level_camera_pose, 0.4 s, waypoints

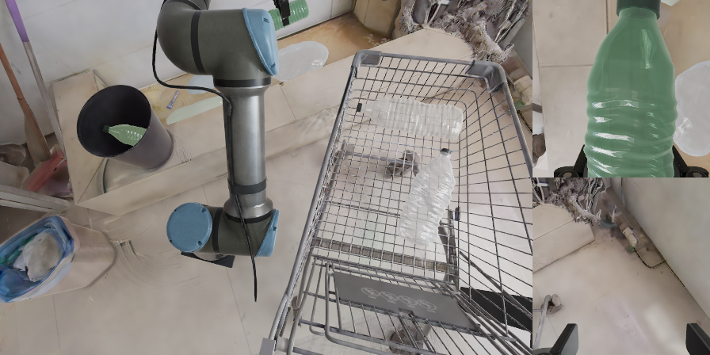R 800 516 201, 11 88 46, 98 -1 -21, 88. L -43 898 806, 11 96 -26, -30 28 91, 63. Camera 1360, -11 96 26, 99 11 0
R700629300511588546598499479088 L489725452511596474470528591063

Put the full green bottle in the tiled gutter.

L490763456516591463464540584023
